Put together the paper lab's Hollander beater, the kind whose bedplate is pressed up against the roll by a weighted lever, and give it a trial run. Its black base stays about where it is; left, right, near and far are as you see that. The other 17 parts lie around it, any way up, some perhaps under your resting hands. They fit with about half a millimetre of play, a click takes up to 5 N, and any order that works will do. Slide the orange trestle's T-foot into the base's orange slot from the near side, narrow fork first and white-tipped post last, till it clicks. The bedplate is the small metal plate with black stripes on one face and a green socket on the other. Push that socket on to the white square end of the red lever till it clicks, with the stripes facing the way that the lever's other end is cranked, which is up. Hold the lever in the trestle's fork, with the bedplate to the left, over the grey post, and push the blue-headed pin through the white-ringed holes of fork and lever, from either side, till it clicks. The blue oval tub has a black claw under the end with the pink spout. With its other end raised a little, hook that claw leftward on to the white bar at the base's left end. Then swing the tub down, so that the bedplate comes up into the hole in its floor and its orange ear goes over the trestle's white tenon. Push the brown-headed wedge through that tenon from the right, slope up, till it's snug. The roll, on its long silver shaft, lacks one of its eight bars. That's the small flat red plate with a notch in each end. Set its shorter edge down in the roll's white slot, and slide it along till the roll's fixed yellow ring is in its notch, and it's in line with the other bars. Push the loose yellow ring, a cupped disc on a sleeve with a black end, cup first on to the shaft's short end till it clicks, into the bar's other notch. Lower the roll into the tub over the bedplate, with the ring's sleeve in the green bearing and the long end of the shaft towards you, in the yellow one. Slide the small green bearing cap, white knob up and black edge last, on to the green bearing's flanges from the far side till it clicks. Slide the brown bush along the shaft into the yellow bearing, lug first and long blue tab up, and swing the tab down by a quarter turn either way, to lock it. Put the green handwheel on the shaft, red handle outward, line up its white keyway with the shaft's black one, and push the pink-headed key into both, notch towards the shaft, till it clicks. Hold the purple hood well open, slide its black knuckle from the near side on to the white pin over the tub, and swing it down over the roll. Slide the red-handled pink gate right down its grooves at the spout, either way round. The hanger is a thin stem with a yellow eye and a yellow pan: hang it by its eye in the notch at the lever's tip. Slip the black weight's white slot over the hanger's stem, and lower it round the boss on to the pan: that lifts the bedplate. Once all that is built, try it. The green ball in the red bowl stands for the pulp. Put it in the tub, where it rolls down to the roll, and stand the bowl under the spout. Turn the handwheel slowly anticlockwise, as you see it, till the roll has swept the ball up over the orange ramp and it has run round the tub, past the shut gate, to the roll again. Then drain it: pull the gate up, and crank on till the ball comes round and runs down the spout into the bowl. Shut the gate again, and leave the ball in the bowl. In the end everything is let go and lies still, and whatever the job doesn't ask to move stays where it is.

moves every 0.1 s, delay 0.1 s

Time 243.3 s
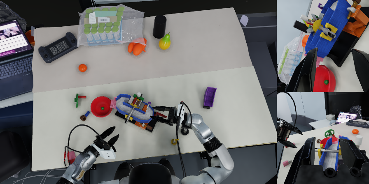C569 R514705306402495520519510598033e581710257 L476727292562541567509581442044e430697221

L470534514493500534500e500513512
L465529516493497532500e500512513
L460522518493494531500e501511514
L458516518493491529500e501509514
L457510517494489526500e501508514
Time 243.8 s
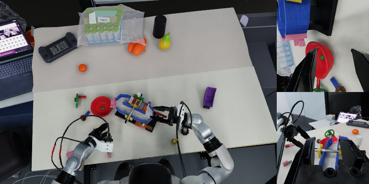C569 R514705306402495520519510598033e581710257 L463737298536569563478572434044e430702227

L457505515494488523500e501507514
L459500513495487520500e501506514
L461495512495486518500e502505514
L464492510496485515500e502504514
L468490508497485513500e502503513
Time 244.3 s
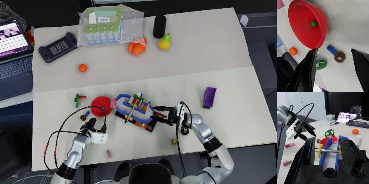C569 R514705306402495520519510598033e581710257 L447737303503580560471558424044e431705233

L472490505497486511500e502502511
L477489504498488509500e501502511
L481490503499489507500e501501509
L484491503500491505500e501501507
L488492503500493503500e501500506
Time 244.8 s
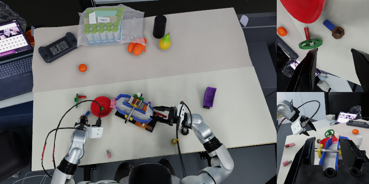C569 R514705306402495520519510598033e581710257 L438734304483582555478551417044e431706237

L492493502500495502500e500500504
L495494502501497502500e500499503
L497495502
L499495503
L499495503
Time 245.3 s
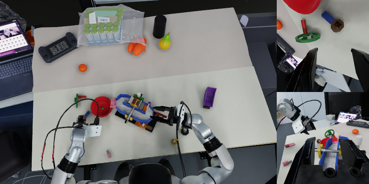C569 R514705306402495520519510598033e581710257 L436733304479582553481549415044e431706238

L499495503
L499496502
L499496502
L499497501
L499498501
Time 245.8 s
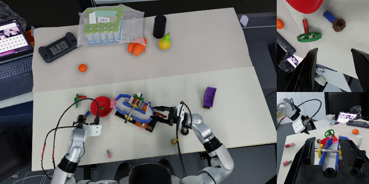C569 R514705306402495520519510598033e581710257 L436733305479582554481550416044e431706238

hold
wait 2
L500508500500500500509
L500517500500500500509
L500525500499500499511
L501527500499501500507
